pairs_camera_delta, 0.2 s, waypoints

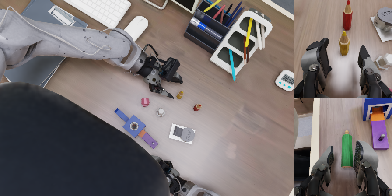R 1 220 913, -75 -46 48, 62 -74 27, 35. L 94 -29 918, 79 52 34, -50 85 -15, 45. Camera 967, 0 -18 -98

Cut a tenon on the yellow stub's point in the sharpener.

R: position x=+4 y=+1 z=-13 rotation rx=+0.0 ry=+0.0 rz=-0.2 grip=+1 | L: position x=+14 y=+10 z=+12 rotation rx=+0.1 ry=+0.0 rz=-0.1 grip=+1
